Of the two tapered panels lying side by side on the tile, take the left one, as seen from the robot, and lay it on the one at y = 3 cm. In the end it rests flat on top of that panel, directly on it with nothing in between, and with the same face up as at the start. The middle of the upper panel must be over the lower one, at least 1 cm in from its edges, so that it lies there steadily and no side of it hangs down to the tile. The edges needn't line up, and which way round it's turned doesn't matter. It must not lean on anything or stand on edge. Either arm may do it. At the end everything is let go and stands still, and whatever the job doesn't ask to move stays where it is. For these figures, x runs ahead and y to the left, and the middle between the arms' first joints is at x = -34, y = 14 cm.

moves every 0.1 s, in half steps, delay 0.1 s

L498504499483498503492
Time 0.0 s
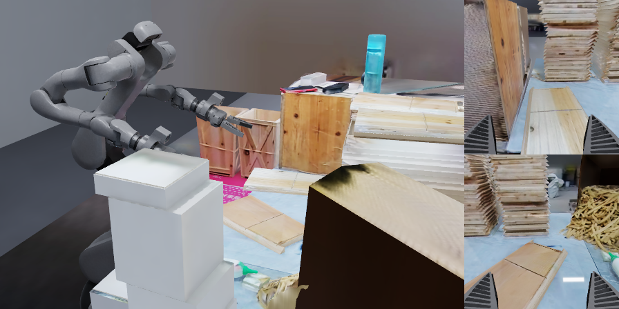C520 R474658639588536470467502406119e329606711 L519654760588536469466501406118e365602816

L498506499467496507492
L498514503461494508487
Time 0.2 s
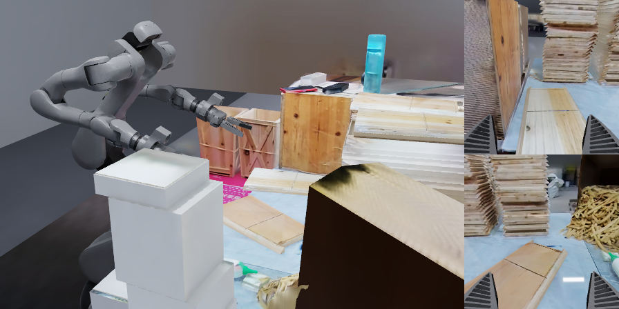C520 R474658639588536470467502406119e329606711 L518655760587535467467493406113e364602815

L498518503462494506493e502502501
L495530504462492506489e508506510
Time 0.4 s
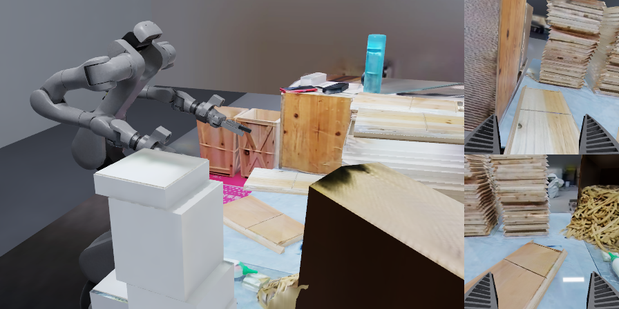C520 R474658639588536470467502406119e329606711 L518656760587533463469479407105e364602813

L491538499464494507493
L491546499461496508489
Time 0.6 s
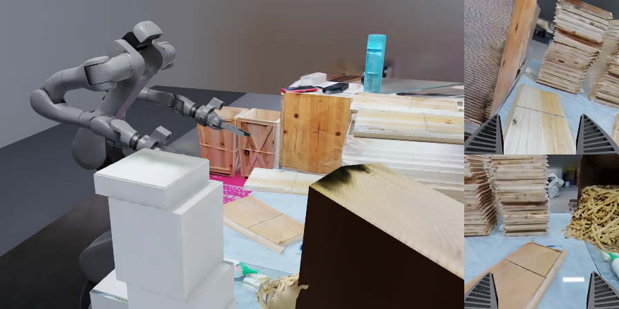C520 R474658639588536470467502406119e329606711 L517660760587530461472466410098e364603814

L494546501461494508493
L497550501461492508488e517528507
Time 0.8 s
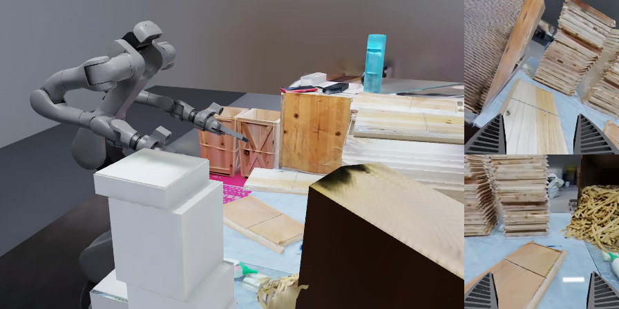C520 R474658639588536470467502406119e329606711 L516664759587528458475452416090e365605813

L498548499461494508493e523532513
L498552496462496506489
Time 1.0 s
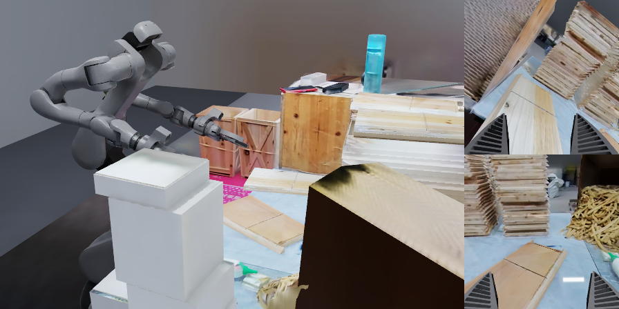C520 R474658639588536470467502406119e329606711 L515669759587524457479440423082e366608813

L499552497462494506493
L503554499461494508488
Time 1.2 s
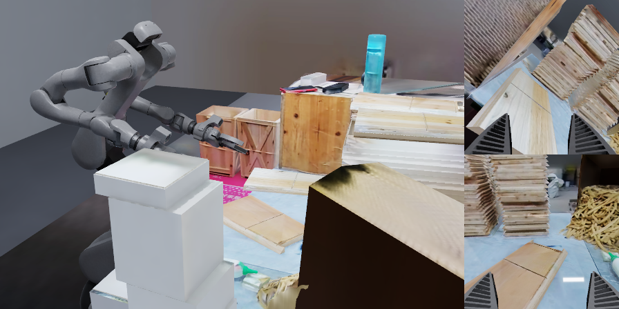C520 R474658639588536470467502406119e329606711 L515675759587521455481430431075e368611813

L505556496460494507493e533544505
L504560493461494508491e539548507
